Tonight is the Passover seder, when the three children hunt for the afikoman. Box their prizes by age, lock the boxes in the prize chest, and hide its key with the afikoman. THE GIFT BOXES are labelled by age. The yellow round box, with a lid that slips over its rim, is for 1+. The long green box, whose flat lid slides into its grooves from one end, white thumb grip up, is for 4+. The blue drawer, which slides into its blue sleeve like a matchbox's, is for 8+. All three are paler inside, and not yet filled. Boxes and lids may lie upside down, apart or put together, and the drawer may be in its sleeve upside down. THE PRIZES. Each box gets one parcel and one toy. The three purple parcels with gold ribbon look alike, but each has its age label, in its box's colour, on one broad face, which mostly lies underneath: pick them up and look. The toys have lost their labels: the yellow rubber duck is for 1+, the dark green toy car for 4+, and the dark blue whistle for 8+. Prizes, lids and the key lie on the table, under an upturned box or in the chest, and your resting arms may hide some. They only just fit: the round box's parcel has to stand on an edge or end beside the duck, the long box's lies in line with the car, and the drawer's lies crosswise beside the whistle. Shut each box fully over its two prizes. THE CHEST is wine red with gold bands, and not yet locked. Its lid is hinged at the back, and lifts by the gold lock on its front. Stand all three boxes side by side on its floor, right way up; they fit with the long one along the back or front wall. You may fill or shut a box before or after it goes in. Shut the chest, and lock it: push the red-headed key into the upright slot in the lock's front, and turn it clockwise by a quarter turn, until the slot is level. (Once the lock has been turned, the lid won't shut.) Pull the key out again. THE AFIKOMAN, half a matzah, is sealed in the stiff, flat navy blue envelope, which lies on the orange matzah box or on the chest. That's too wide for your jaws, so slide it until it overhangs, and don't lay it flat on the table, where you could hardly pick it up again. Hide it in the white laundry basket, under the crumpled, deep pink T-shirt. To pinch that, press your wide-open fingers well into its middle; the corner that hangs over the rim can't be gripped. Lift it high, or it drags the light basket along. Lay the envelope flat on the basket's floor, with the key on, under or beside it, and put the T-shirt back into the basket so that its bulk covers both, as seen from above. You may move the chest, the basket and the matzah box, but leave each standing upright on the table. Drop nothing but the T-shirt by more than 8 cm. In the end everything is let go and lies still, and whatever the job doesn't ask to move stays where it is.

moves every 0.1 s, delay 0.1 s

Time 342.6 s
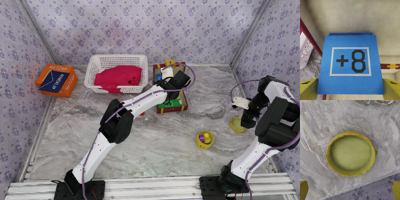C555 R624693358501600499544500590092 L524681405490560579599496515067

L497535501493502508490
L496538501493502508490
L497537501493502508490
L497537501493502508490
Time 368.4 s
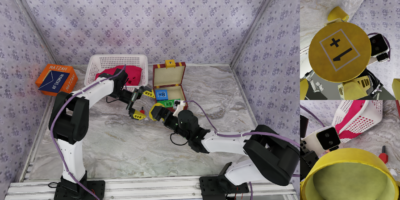C555 R512676357433529568552584515084 L505667357592528472539428557093

R499497500 L491516506493497504500
R499497500 L496510501496499503500
R499497500 L499505499
R499497500 L500502500
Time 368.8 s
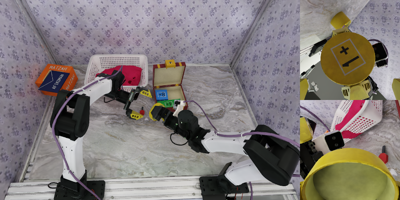C555 R512676357433529568552584515084 L502671360592528473539433563093

R500497500 L500502501
R500497500 L500502501
R500497500 L500502501
R499497500 L500502500
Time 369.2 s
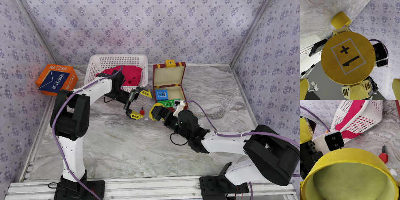C555 R512676357433529568552584515084 L502671360592529473539433563093

R499497500
R500497500
R500497500
R500497500
